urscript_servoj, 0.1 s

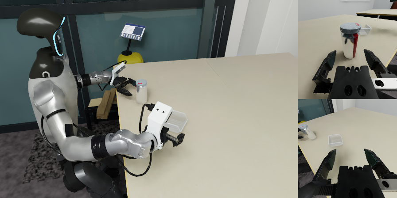R joints -30 -55 -8 20 30 30 63, 369 -242 159, 70 63 -32, 66 -75 -1, 82. L joints 0 31 13 2 -23 9 -53, 311 177 54, 76 -63 -17, -64 -77 2, 82. Camera 184 -802 689, 16 80 -57, 98 -19 0
servoj([-0.5201, -0.9641, -0.1433, 0.3573, 0.5207, 0.5203, 1.1070]) # right
rq_move(0) # right
servoj([0.0060, 0.5400, 0.2224, 0.0415, -0.3959, 0.1507, -0.9280]) # left
rq_move(0) # left

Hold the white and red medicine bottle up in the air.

servoj([-0.0381, 0.5243, 0.1770, 0.0550, -0.3600, 0.1642, -0.8934]) # left
rq_move(19) # left
